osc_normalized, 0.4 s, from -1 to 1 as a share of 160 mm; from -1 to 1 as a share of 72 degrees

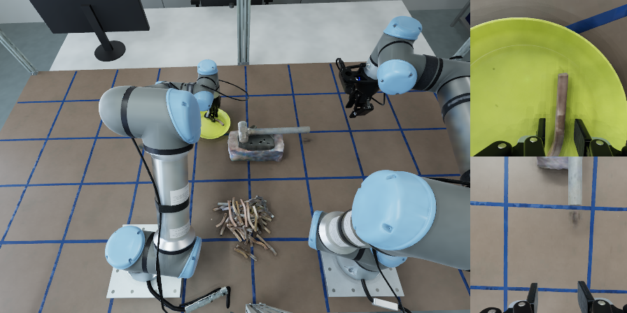R 438 -351 286, 1 3 -100, 100 6 1, 42. L 629 159 22, 1 0 -100, 93 -37 0, 30. Camera -130 40 975, 49 2 -87, -1 -100 -3

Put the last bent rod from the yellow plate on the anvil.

[0.000, 0.000, 0.000, 0.000, 0.000, 0.000, 0.04, -0.002, 0.002, -0.002, -0.005, 0.000, 0.001, 0.99]
